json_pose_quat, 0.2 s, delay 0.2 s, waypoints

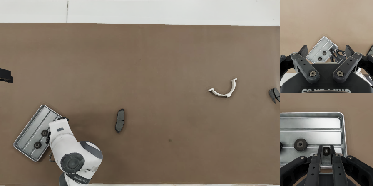R 418 399 33, 33 55 -77, 85 -53 -2, 20. L 561 456 321, 1 0 -100, 11 -99 0, 88. Camera 445 10 887, 14 -1 -99, 0 -100 1
{"right": {"position": [0.418, 0.399, 0.033], "rotation": [0.172, -0.826, -0.451, -0.292], "gripper": 0.020}, "left": {"position": [0.561, 0.456, 0.321], "rotation": [0.000, 0.998, 0.057, 0.006], "gripper": 0.088}}

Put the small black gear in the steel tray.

{"right": {"position": [0.415, 0.407, 0.033], "rotation": [0.172, -0.824, -0.450, -0.300], "gripper": 0.000}}
